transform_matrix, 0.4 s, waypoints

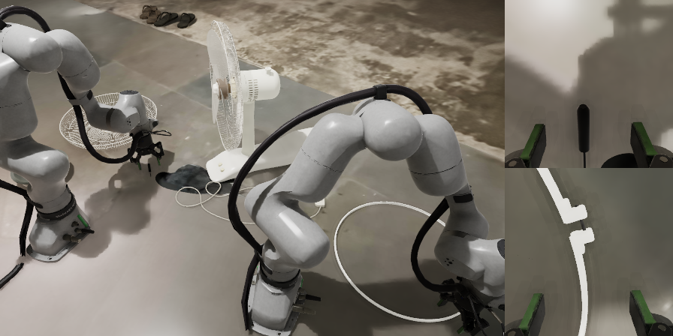R 61 -911 15, 0 0 -100, -82 -57 0, 78. L 372 277 15, -11 -9 -99, 61 -79 0, 77. Camera -518 -479 1008, 70 22 -68, 31 -95 0
right matrix: 0.574 -0.819 0.000 0.061 -0.819 -0.574 0.003 -0.911 -0.003 -0.002 -1.000 0.015; gripper: 0.078
left matrix: 0.785 0.610 -0.110 0.372 0.604 -0.792 -0.086 0.277 -0.140 0.001 -0.990 0.015; gripper: 0.077

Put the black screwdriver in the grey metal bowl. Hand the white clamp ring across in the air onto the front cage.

right matrix: 0.573 -0.819 -0.003 0.064 -0.819 -0.573 0.002 -0.913 -0.003 0.001 -1.000 0.017; gripper: 0.040
left matrix: 0.799 0.591 -0.113 0.371 0.585 -0.807 -0.082 0.282 -0.139 0.000 -0.990 0.016; gripper: 0.040
